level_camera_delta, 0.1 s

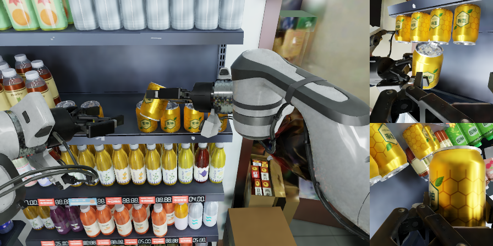R -82 307 573, -96 13 26, -29 -54 -79, 65. L -183 316 491, 58 29 76, -81 9 58, 89. Camera 474, 0 57 82, 100 0 0

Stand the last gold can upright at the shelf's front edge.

R487494498497501500460 L519497509502505503501
